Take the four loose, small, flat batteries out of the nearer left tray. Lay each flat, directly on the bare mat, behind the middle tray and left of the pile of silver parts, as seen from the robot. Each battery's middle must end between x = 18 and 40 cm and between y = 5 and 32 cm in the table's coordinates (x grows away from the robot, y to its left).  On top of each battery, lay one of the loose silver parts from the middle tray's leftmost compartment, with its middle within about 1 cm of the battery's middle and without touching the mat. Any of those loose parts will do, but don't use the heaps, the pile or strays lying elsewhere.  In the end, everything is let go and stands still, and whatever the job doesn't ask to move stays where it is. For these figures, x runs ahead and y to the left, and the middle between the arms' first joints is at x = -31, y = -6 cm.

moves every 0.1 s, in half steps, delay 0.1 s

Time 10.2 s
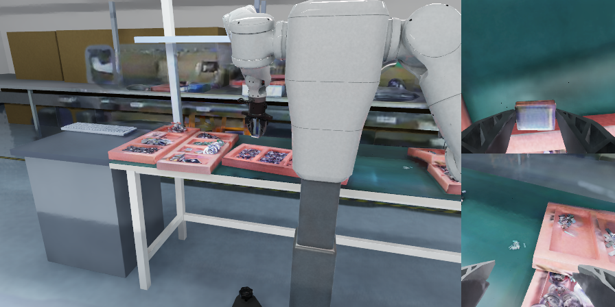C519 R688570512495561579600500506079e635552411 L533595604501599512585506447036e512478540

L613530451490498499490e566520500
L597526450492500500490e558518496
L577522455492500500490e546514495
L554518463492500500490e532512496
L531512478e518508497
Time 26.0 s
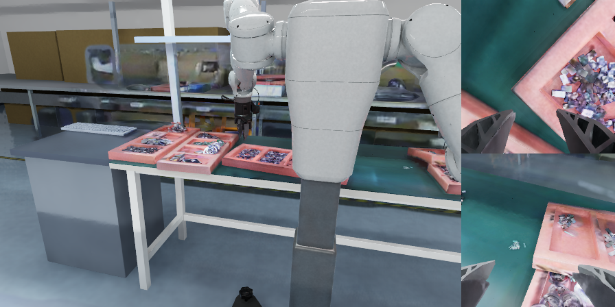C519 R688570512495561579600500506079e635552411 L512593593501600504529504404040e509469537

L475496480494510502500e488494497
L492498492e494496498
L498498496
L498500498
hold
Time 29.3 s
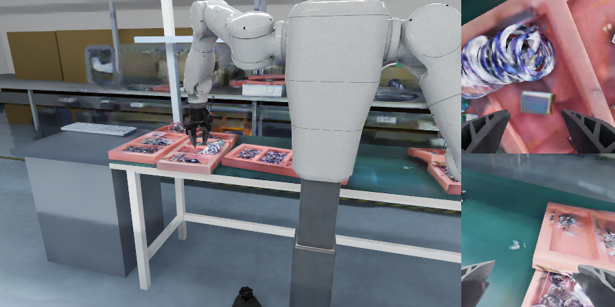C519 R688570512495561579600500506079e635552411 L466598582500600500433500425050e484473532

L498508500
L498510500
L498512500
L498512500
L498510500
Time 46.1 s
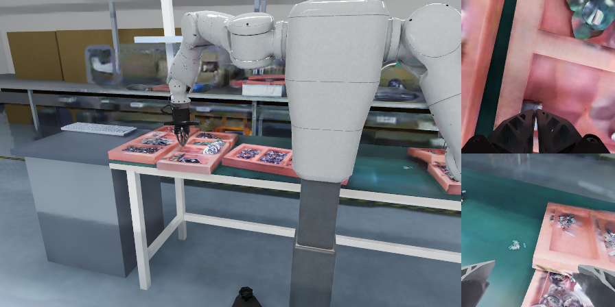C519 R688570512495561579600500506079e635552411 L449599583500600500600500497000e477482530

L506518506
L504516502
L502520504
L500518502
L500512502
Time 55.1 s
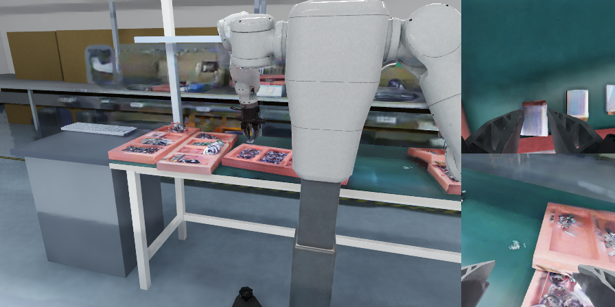C519 R688570512495561579600500506079e635552411 L525600609511598518586500449021e505483540

L502532500
L504532500
L502530500
L502518500
L502512500e516506501
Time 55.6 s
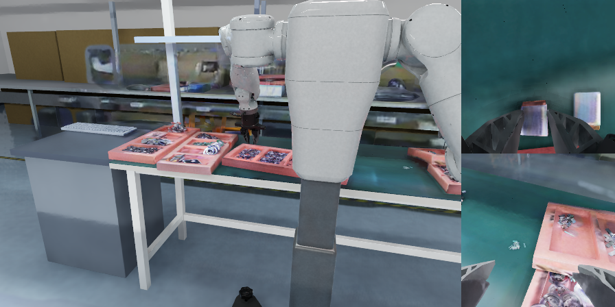C519 R688570512495561579600500506079e635552411 L525607609510598518586500449021e507489541

L504510500e518506501
L496508500500500502514
L498504500500500502509
L498502500500500502507
hold
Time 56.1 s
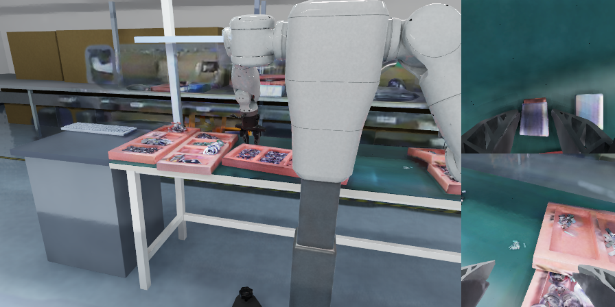C519 R688570512495561579600500506079e635552411 L525609609511598518586500449030e509490541

hold
hold
L500488500
L500476500
L502472502
L498472502500500498482
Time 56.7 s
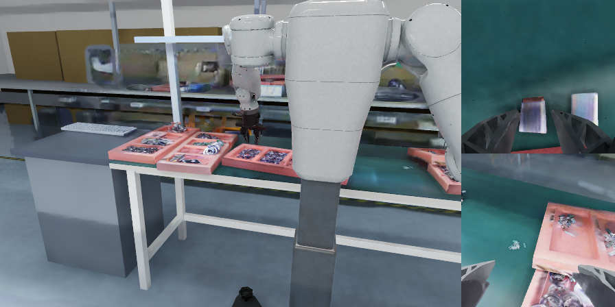C519 R688570512495561579600500506079e635552411 L526606609510598518586500449030e509487541

L496472500500500500482
L498468500500500500491
L500468500
L498468500
L496482498
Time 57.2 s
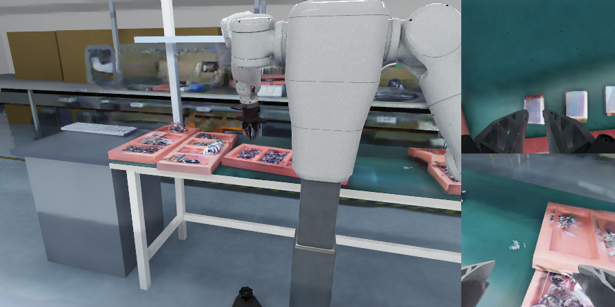C519 R688570512495561579600500506079e635552411 L526599609511598518586500449013e508482540

L498492500
hold
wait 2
L496500494e498496500
L489502477498504504500e496486498
L483504455496510508500e494474494
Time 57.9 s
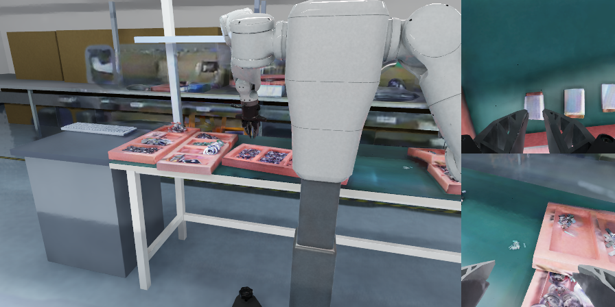C519 R688570512495561579600500506079e635552411 L525598608510598518585501448013e507479540

L476504432493516510500e493460490
L469502412491520511500e491450487
L464500396491520511500e489444483
L465496384489520509500e487442479
L466494374487520509500e487444475
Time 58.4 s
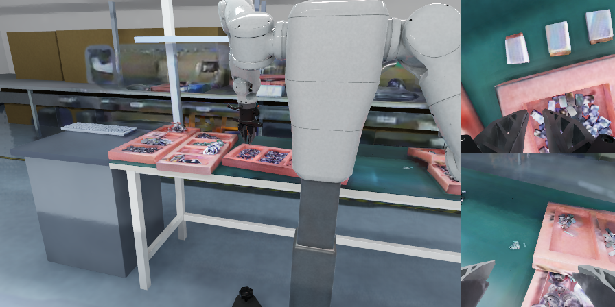C519 R688570512495561579600500506079e635552411 L518598588503599511576505435013e505468537

L468490374488518505500e487446475
L475488378490516503500e488450473
L480486395490514501500e487460477
L489488415492510500500e491470481
L495492450496504498500e495482488
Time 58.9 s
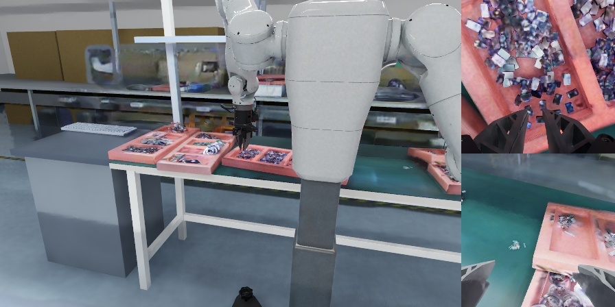C519 R688570512495561579600500506079e635552411 L511596559499600502564502423013e502457531

L499496478e496492496
hold
hold
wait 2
L496506508500486500500
L491510515500472500500
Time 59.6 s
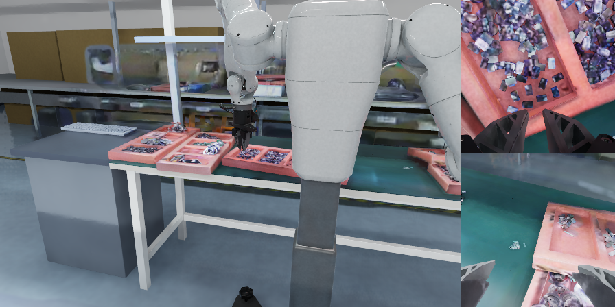C519 R688570512495561579600500506079e635552411 L511595555500600500565500424013e501455530

L491508513500482500500
L493508512500484500500
L491510513500476500500
L491510513500480502500
L493510512500482502500
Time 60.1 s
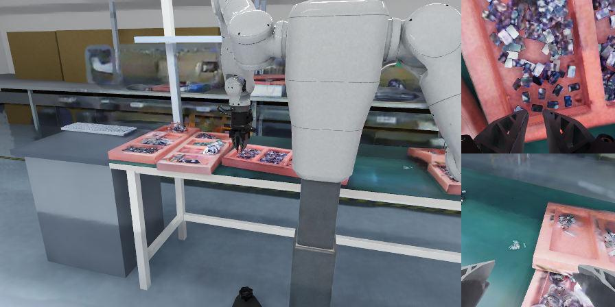C519 R688570512495561579600500506079e635552411 L509597558500600500579500439013e499457531

L495510512500482500500
L493510512500482500500
L493506510500486500500
L498508506
L498510504
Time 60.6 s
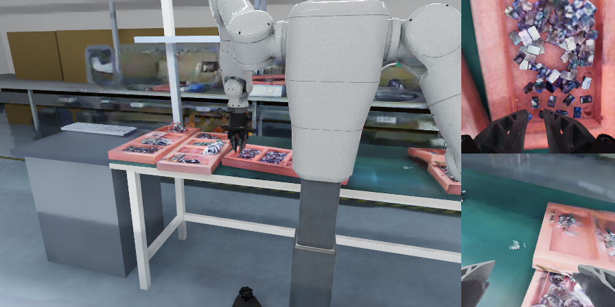C519 R688570512495561579600500506079e635552411 L507599560500600500587500451013e498460532

L500512500
L500512502
L500510502
L500508502
L502508502
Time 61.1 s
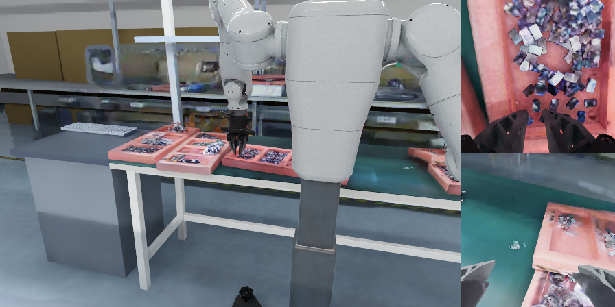C519 R688570512495561579600500506079e635552411 L507601560500600500587500451013e498462533

L500510502
L500510502
L500510502
L500508502
L500508502
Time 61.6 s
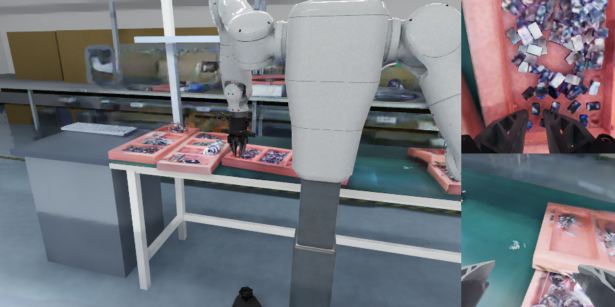C519 R688570512495561579600500506079e635552411 L507603560500600500587500451013e498463534

L500506502
L500508502
L500508502
L500506502500500500487
L500504502500500500487
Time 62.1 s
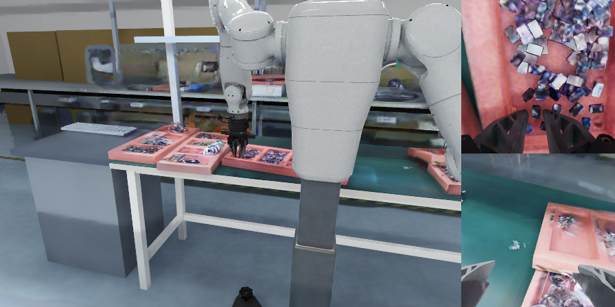C519 R688570512495561579600500506079e635552411 L507605560500600500587500451010e499464534

L502502502500500500494
L502502500500500500494
L500502500500500500494
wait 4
L513476509e508482494
L539420524e525442477
L558374536e539408458
L546388533e530422460
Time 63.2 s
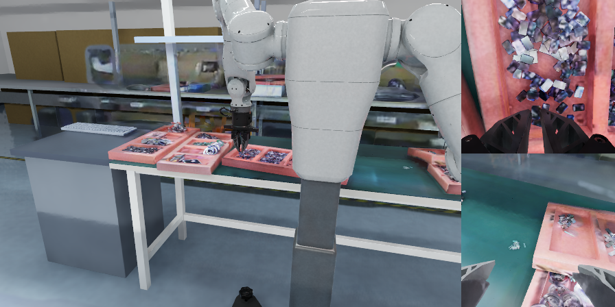C519 R688570512495561579600500506079e635552411 L512595562500600498587499451007e501459532

L519444515e513462477
L504486502
L498498496
hold
hold
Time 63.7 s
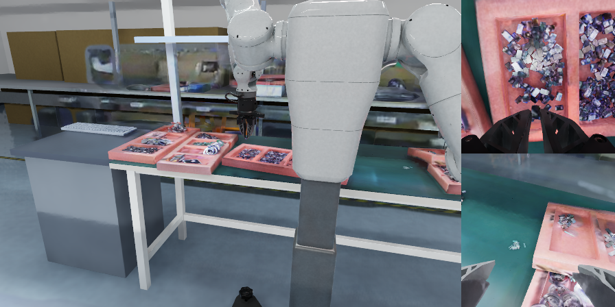C519 R688570512495561579600500506079e635552411 L516585565500600500587500451007e505451528

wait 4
L504502508e506504504
L514508529502502504494e517516513
L529518558506502506494e532532526
L553528577508504506494e544550535
L575536583506504506494e554564537
L599544578506504502494e560578538
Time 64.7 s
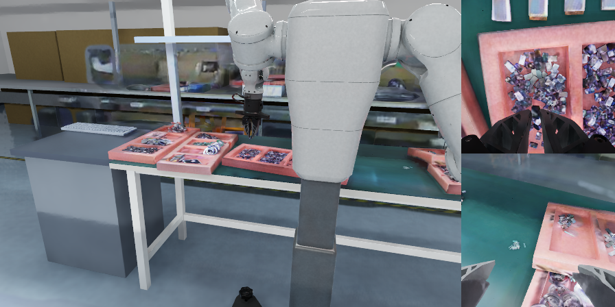C519 R688570512495561579600500506079e635552411 L523588577496600503586505450007e512458532

L616552567504504498494e560584532
L623554548500502494494e557590525
L622552531500500492494e551586517
L607546517498500492494e542576509
L586538503496498492494e532560504
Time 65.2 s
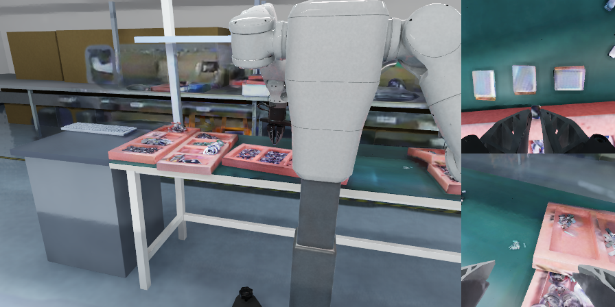C519 R688570512495561579600500506079e635552411 L552600590498600504586504448007e525477539

L552524501498498494494e518538501
L520510501e508516500
L502504502
hold
hold
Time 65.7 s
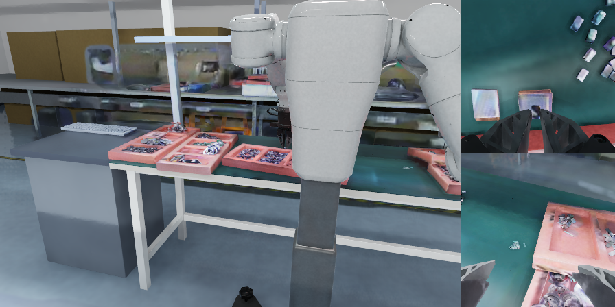C519 R688570512495561579600500506079e635552411 L561604590502600503586500449007e529485539

hold
L500512502
L500522502
L500522498
L500516500
L500510502
L500508500
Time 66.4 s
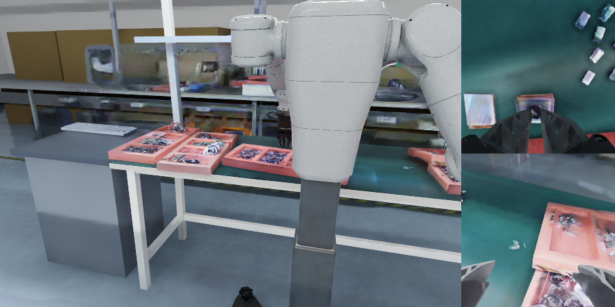C519 R688570512495561579600500506079e635552411 L561608590502600503586500449007e530488539

L500504500
L500502500500500500514
L500502502500500500508e510498497
L500502500500500500505e510498497
hold
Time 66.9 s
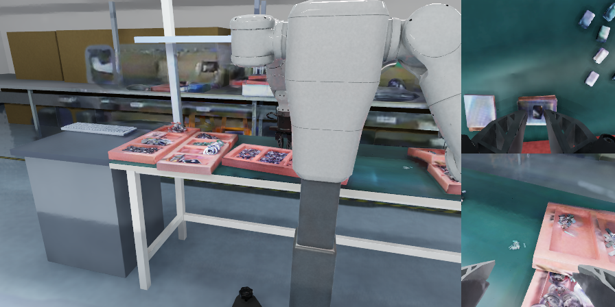C519 R688570512495561579600500506079e635552411 L561609590501600503586500449015e531488539

hold
hold
L502488498
L502476498
L500468502
L498468504
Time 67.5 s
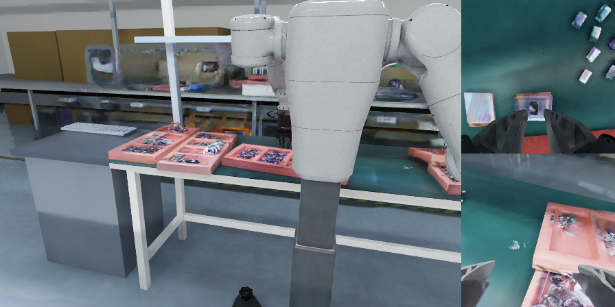C519 R688570512495561579600500506079e635552411 L561606590502600503586500449015e531486539

L496468502
L498468502
L498474502
L498486502
L496494502
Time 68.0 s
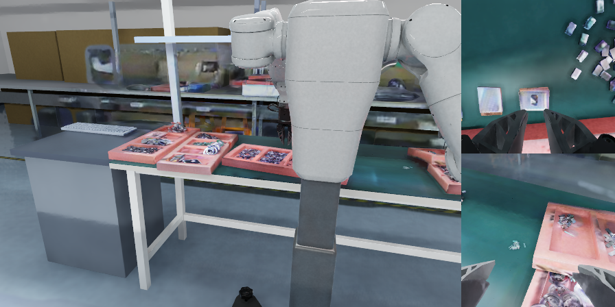C519 R688570512495561579600500506079e635552411 L562600590502600503586500448015e530480539

L496498502
L496498502
L496498502
L496498502
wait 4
L486498499e494496500
L450498501502502506500e478484501
